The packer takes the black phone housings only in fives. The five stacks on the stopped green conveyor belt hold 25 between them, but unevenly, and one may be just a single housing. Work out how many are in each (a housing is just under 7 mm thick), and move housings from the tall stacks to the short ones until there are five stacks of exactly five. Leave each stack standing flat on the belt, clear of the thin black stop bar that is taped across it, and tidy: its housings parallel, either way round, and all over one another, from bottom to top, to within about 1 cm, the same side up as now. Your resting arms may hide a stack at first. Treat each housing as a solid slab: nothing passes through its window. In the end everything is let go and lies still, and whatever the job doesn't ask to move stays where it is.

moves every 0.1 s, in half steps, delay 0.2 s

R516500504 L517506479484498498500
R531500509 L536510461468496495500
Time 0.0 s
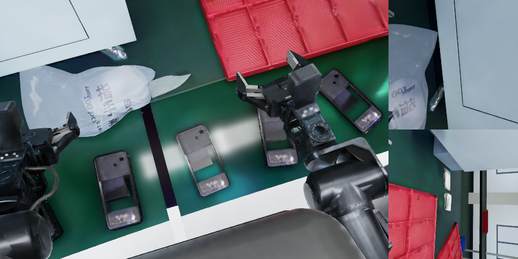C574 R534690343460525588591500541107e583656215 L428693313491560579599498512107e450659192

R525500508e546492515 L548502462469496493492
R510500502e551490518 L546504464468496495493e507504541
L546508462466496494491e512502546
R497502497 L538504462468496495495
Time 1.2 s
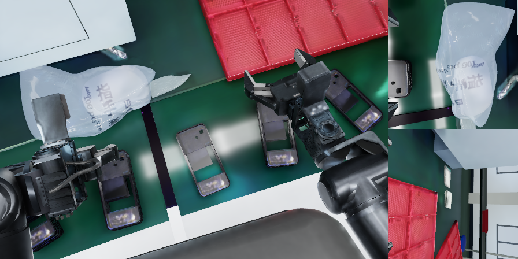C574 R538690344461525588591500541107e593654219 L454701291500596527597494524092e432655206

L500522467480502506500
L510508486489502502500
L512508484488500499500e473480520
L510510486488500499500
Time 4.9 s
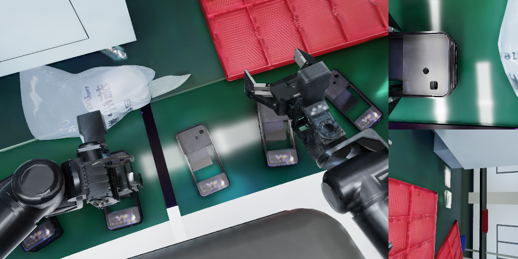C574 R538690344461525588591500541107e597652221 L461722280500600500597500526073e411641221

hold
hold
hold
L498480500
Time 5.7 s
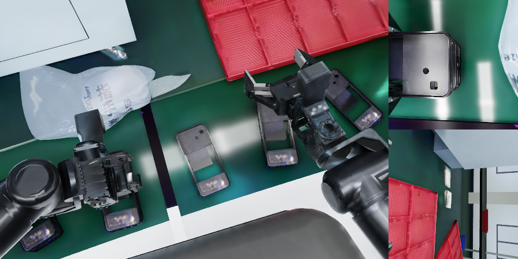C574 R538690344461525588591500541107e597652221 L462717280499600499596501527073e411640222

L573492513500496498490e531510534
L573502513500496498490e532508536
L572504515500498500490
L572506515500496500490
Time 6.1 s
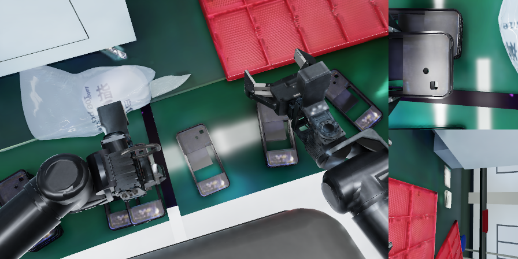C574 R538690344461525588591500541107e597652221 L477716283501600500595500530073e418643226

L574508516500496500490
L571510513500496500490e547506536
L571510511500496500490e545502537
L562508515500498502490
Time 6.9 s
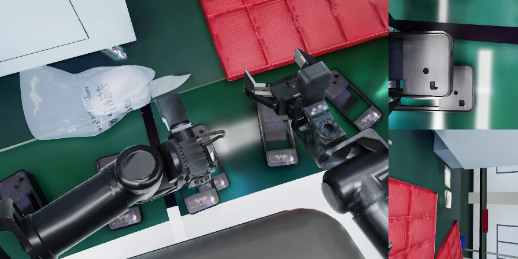C574 R538690344461525588591500541107e597652221 L503719288501600499593500536073e436646238

L519502508
L523502506
L519500505500498500490
L516500504e506488520
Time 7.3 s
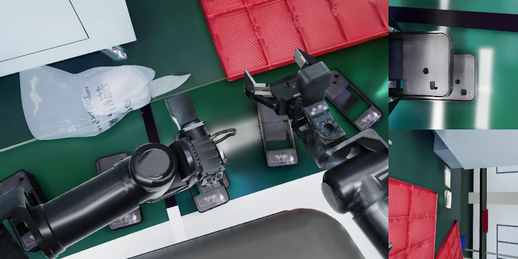C574 R538690344461525588591500541107e597652221 L507720289500600499593500537073e438645242

L516502504e505484524
L513500507
L515500506
L512500503
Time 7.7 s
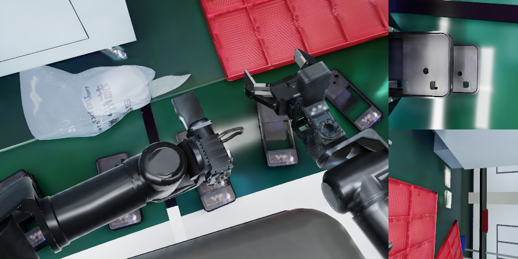C574 R538690344461525588591500541107e597652221 L510721289500600499593500538073e440643244

L506500501e500494508
Le496494507
hold
hold
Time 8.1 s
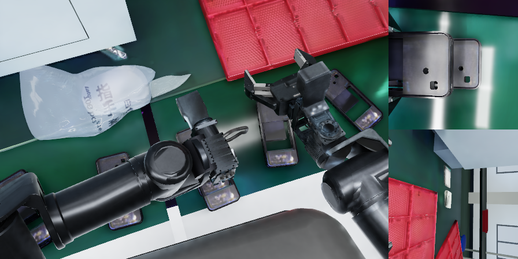C574 R538690344461525588591500541107e597652221 L511721289500600499593500538073e441643245

hold
L494506517
L487510530
L484510533
L490506524
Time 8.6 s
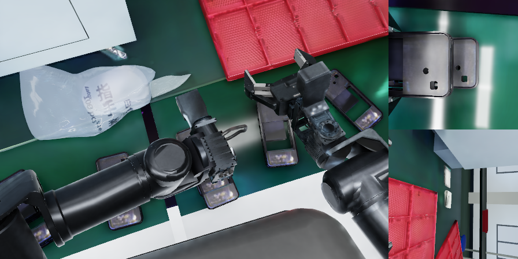C574 R538690344461525588591500541107e597652221 L509722292500600499593500537073e441642247

L494508517
L495510513e502486517
L495510511e500484518
L493510513
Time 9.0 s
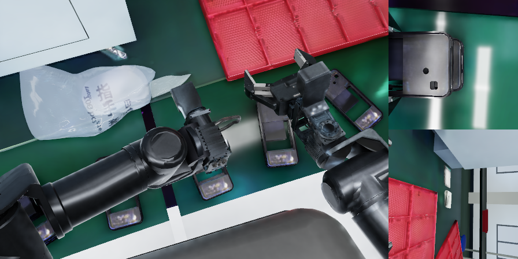C574 R538690344461525588591500541107e597652221 L508724296501600499593500538073e442640249

L495510511
L497512505
L500512502
L500506500500500500519
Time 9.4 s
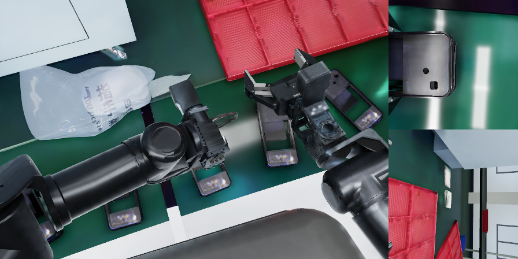C574 R538690344461525588591500541107e597652221 L507727298500600500593500538073e443639251

L500502498500500500519
L500502498500500500516
L500502498500500500505
hold
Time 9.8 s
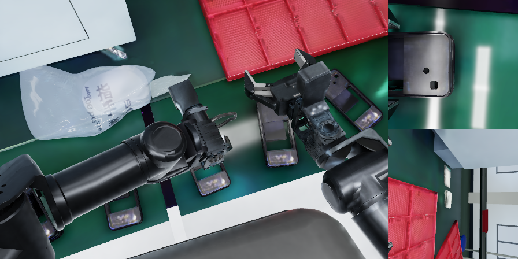C574 R538690344461525588591500541107e597652221 L507727298500600499593500538091e443639251

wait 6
L500478500
L500456500
L474456498
L447466491502496500500
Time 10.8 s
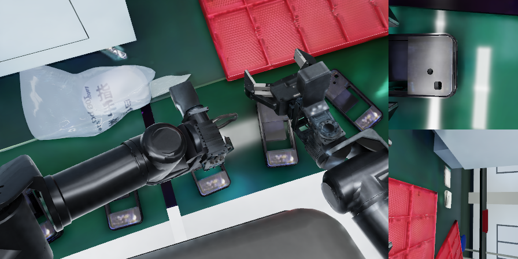C574 R538690344461525588591500541107e597652221 L507723297500600499593500538092e440639250

L429474485500494500500
L436476483
L432480482500496500500
L433480480e435476480
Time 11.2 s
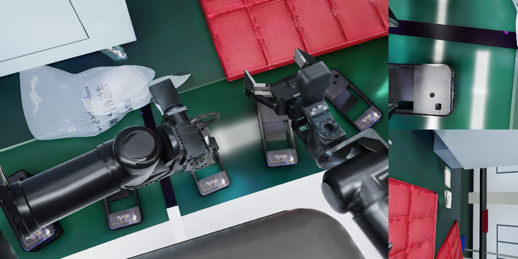C574 R538690344461525588591500541107e597652221 L495718294500600500592500540092e428637246

L433482480500496500500e437472479
L428484483501496502500
L430484481500496500500
L432484482500496500500
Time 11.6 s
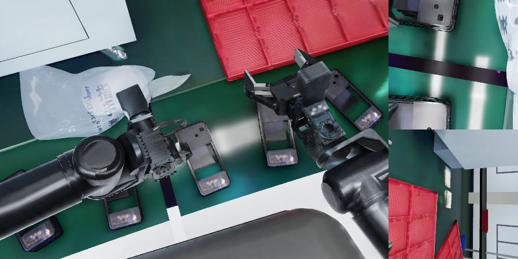C574 R538690344461525588591500541107e597652221 L481714289500600500591500542092e416633241

L429484485500496500500
L432484484500496500500
L429484485502494500500
L432486484
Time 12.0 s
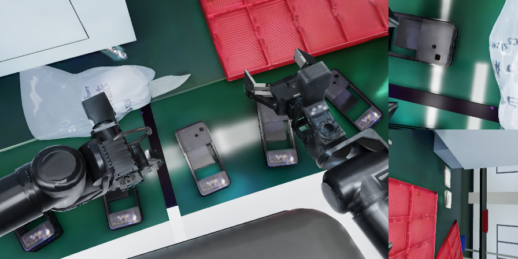C574 R538690344461525588591500541107e597652221 L465712285500600500589500545092e404627233

L430488481500496500500
L430486481
L430486483500496500500
L429488485
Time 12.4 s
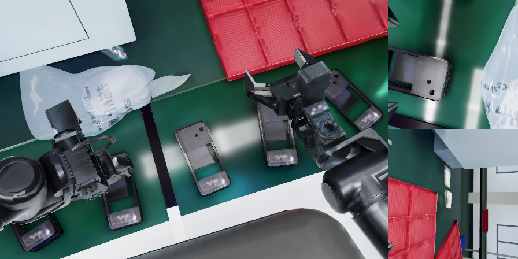C574 R538690344461525588591500541107e597652221 L453710281500600500588500547092e397622226

L429488485500494500500
L428488483502494500500
L430488483
L428490483500496502500
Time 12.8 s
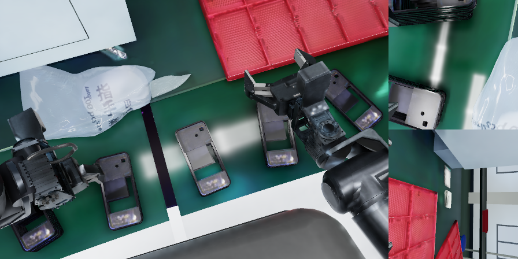C574 R538690344461525588591500541107e597652221 L437708276501600500587500550092e390615217

L428492485
L431494486500494500500
L454494493
L462496495
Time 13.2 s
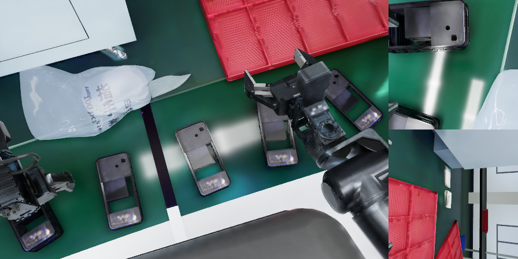C574 R538690344461525588591500541107e597652221 L426707272501600499586500551092e387611212

L466496496
L462498495501496502500
L470498497
L474498496
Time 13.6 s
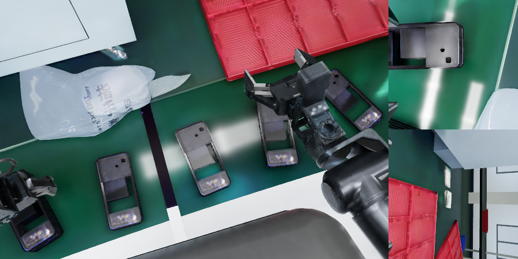C574 R538690344461525588591500541107e597652221 L418707271500600500585500553092e386608208

L478498497
L482498500
L484496500
L482496500
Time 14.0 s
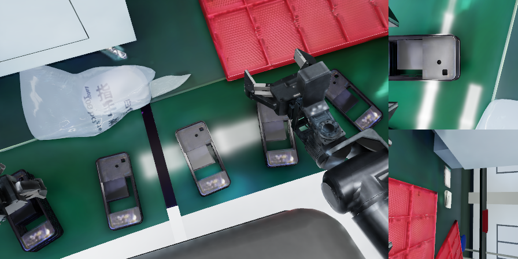C574 R538690344461525588591500541107e597652221 L415707269500600500585500553092e385606207

L482498500
L487498503
L493496504
L497496503
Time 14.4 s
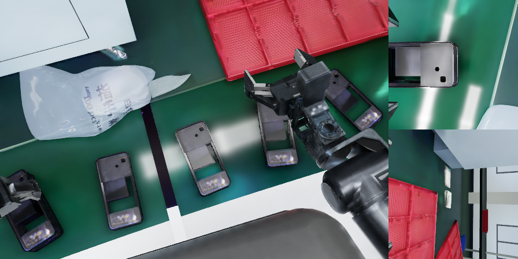C574 R538690344461525588591500541107e597652221 L413707269500600500585500553092e385606206

L497498503
L497498503
L499498504
L499498504
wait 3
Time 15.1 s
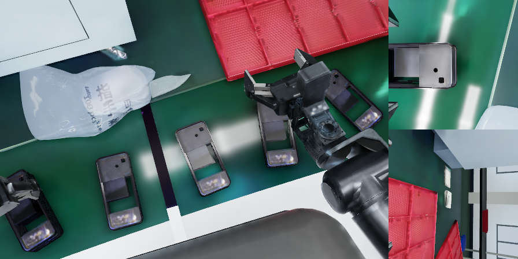C574 R538690344461525588591500541107e597652221 L412707269500600500585500553092e385606206

hold
L502518499500498500500
L507538497
L508548492
L506544491
L502532492
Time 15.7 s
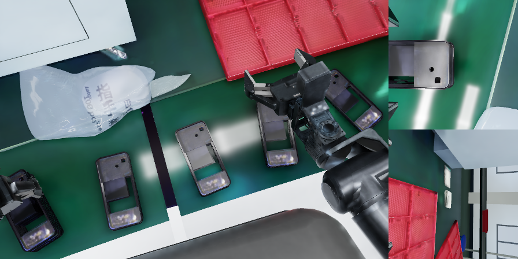C574 R538690344461525588591500541107e597652221 L413712270500600501584500554092e386608208

L501526494
L501524496
L503524495
L501520494
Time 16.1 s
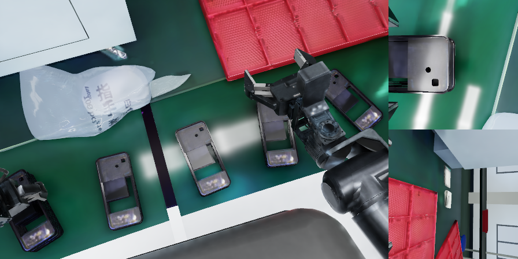C574 R538690344461525588591500541107e597652221 L413718270500600500584500554092e387611209

L501518494
L501518496
L503516497498500500495
L501514496498500500495
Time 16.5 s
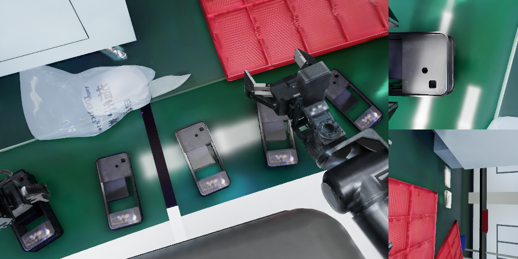C574 R538690344461525588591500541107e597652221 L413721269500600500584500554092e387612210

L501508496500500500461
L501504494500500500463
L503502495500500500475
L501502494498500500479
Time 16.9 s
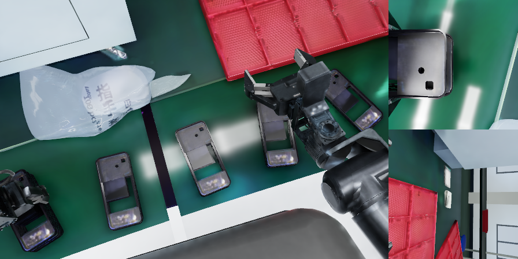C574 R538690344461525588591500541107e597652221 L413722270500600500584500554073e388613211

L499502494498500500479
L499500498500500500479
hold
L500480498
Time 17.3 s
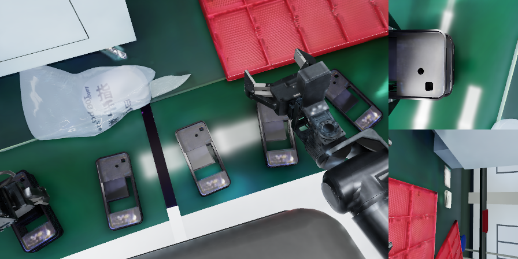C574 R538690344461525588591500541107e597652221 L413721269500600500584500554073e387612210

L500460498
L528462511
L557474520502502500490
L575480520500506498490
L575486520500506498490
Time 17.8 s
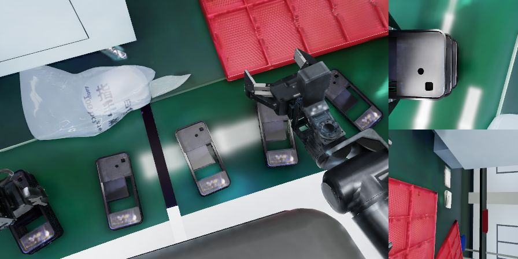C574 R538690344461525588591500541107e597652221 L420716270499600499584501554073e388612211

L575490522
L577492520503504497490
L576494518501506496490
L574496518
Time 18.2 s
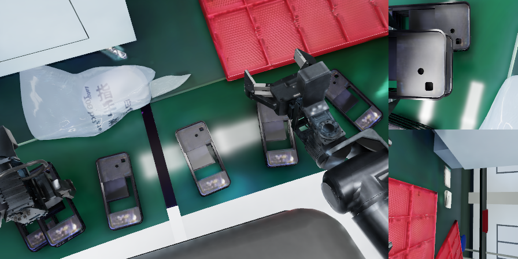C574 R538690344461525588591500541107e597652221 L433714273500600500586500552073e390616215

L576496518500504498490e527540523
L577498514500506498490e530542521
L578498516
L576498518500504498490
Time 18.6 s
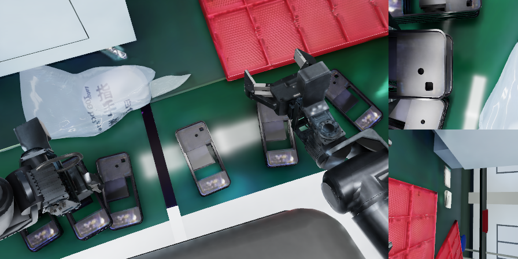C574 R538690344461525588591500541107e597652221 L449714276500600499587501549073e396623221

L576498518502506499490
L574500516
L575500514500504500490
L574500516
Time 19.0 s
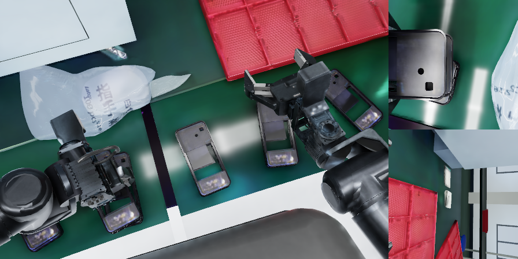C574 R538690344461525588591500541107e597652221 L464714280500600500589500546073e403630227

L574502518500504500490
L572502515500506500490
L572502515
L572500517500504498490
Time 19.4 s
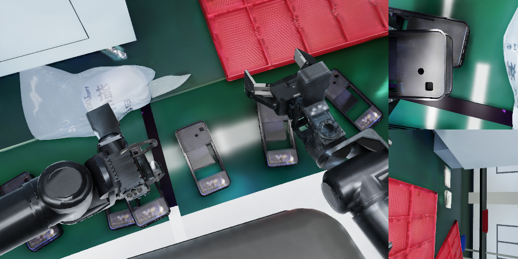C574 R538690344461525588591500541107e597652221 L477714282500600500590500544073e411634233

L572500517e549506546
L572502517500504500490e551502547
L570502519502506500490
L564500515
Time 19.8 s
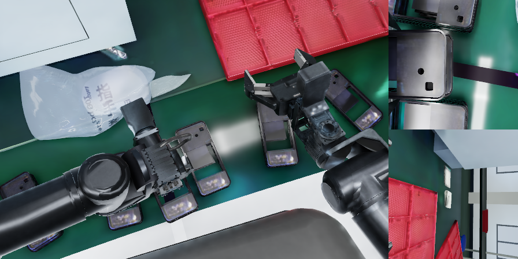C574 R538690344461525588591500541107e597652221 L491715285500600500591500542073e420637240

L542500512500502500490
L535500510e528490529
L533502510500502500490e526488531
L532500512
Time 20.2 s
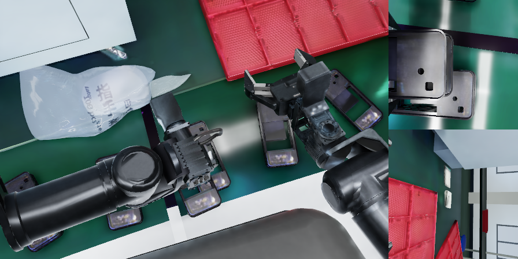C574 R538690344461525588591500541107e597652221 L502715287501600499592500540073e429638246

L525500508500502500490
L521500505
L517498506
L518498504500502500490e511486521
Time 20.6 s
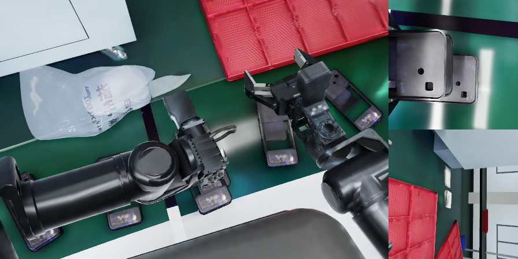C574 R538690344461525588591500541107e597652221 L507716289500600500592500539073e433636250

L516500504e513482524
L514498510
L513498507
L509498504
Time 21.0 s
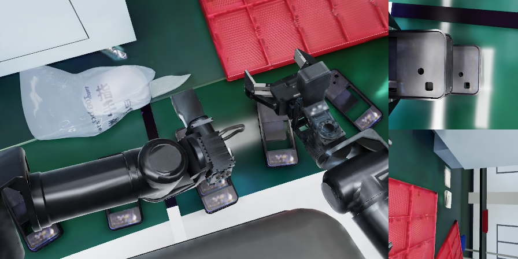C574 R538690344461525588591500541107e597652221 L509716289500600499592500538073e435635252

hold
hold
hold
L493504519
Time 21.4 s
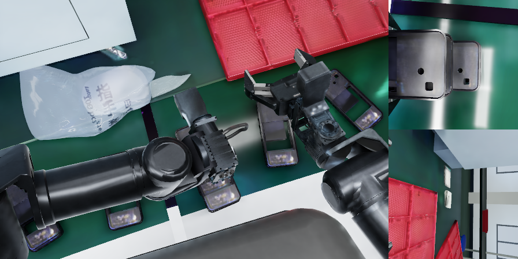C574 R538690344461525588591500541107e597652221 L510716290500600499592500538073e437634253

L488510532500502500490
L483510535
L489506528
L493508521
L496510518
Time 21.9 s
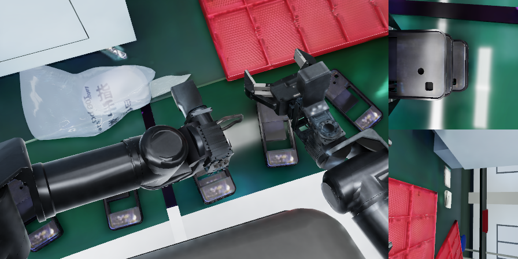C574 R538690344461525588591500541107e597652221 L507718295500600499593501537073e438633255

L497510514
L497508512
L498508510
L499506506
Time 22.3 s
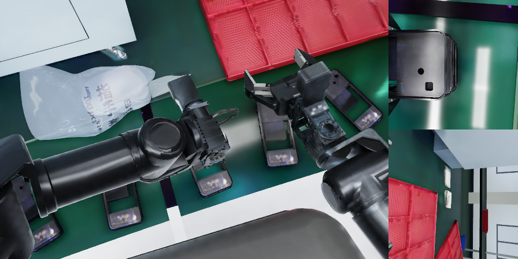C574 R538690344461525588591500541107e597652221 L507721298500600499593500538073e439633255

L500506502
L502508500
L502506500500502500519
L500504498500502500519
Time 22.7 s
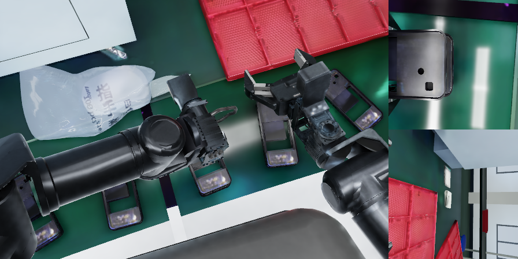C574 R538690344461525588591500541107e597652221 L506722299500600500593500538073e440633256

L500502498500502500516
L500500500500500500505
hold
hold
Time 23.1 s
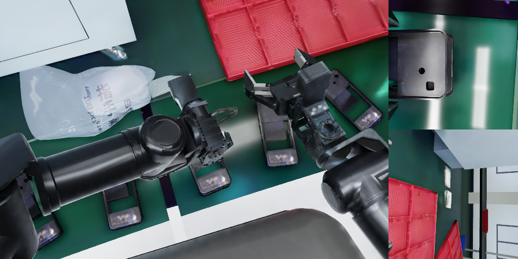C574 R538690344461525588591500541107e597652221 L506722298500600499593500537092e440633256

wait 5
R489504485487500495500 L500472500
R480508471472500489500 L500444500
R474498469474500490500 L476442496
R477496474480500491500 L451454490
R479500476481498492500 L438464485
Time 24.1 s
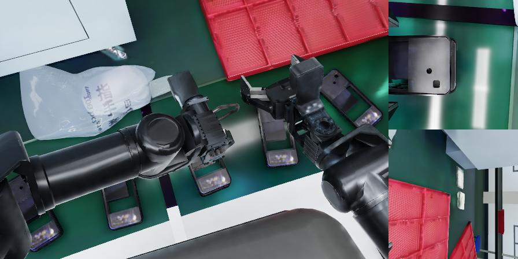C574 R535692340464541583592500540107e598652222 L505714298500600499593500537092e435631255

R478500478480500491494 L438470485
R478500478480500491494 L434476484
R476496480481500493495 L432478482
R478500478481500493500 L432480482e437466479
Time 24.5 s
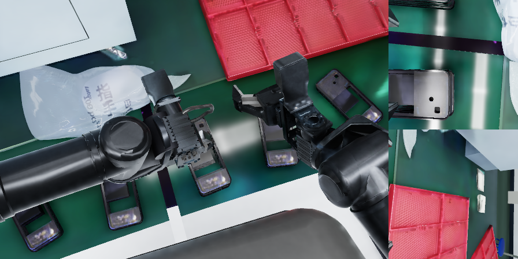C574 R532694334467557575592500540102e596653224 L492708294500600499593500537092e422627251

R478498480481500493500 L430482481e440464477
R480498481481500493500 L428484483
R479498483481500493495 L431490480
R479500483479502493495 L431494478
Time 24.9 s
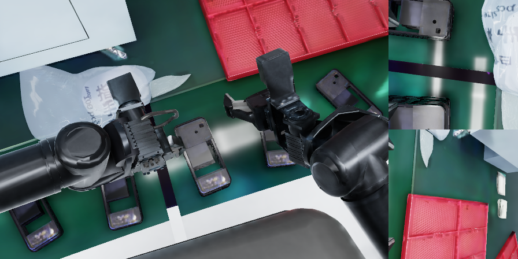C574 R528696328471570565592500540101e589656229 L478705291500600500593500537092e410622246

R477498484481502493500e458510537 L429494479
R472500479478500491500e447508543 L446498485
R477508474472500487500 L463500489
R466504471469502491500 L485500492
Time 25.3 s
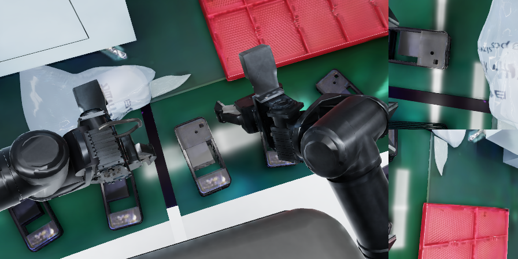C574 R524698321479584549592499540097e579658237 L464704287500600500593500538092e402618240

R468506472468502488500 L495500497
R479514468465502483500e481488573
R476516463461500483500e558462612
R474518463461500483500e605430646 Le497488505
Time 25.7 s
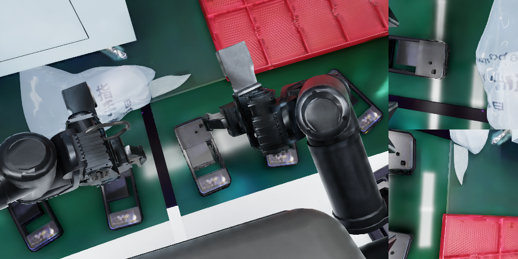C574 R517699314484594531592503538097e578654251 L463704287500600499593500537092e400617238

R495526462461498474500e592412651 Le498488508
R503526468466498471500e541416629
R495516478473498477500
R484510482488498489500
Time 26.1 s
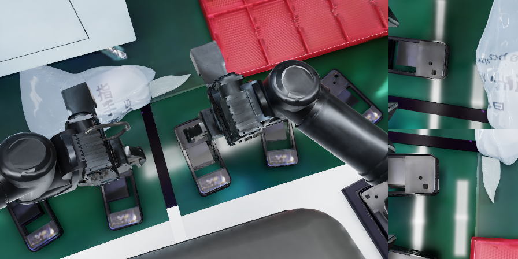C574 R513703305495600505593503537097e585646268 L463704287500600500593500537092e400616239

R483510486
R483508477e502484519
R490506483e508474527
R497502495
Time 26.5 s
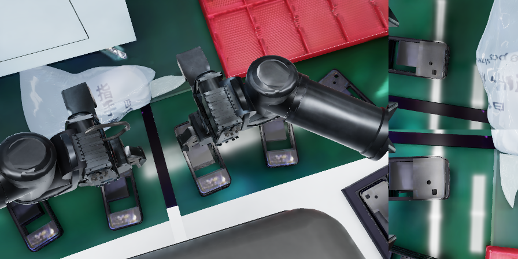C574 R509705301499600499593501537097e585640277 L463704287500600499593500537092e400616239

R494502492
R491504488
R491506486e499480520
R489506485e500476527 Le499490506
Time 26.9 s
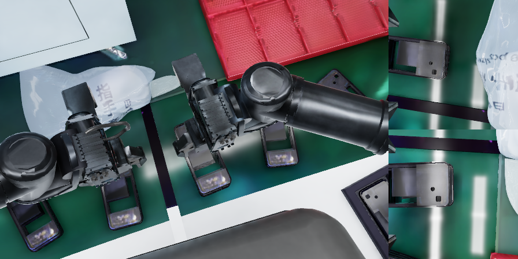C574 R508706300500600500593500537097e585638280 L463704287500600499593500537092e400615239

R495502495 Le499488506
R495500495
R495500495
R497500497e497490512
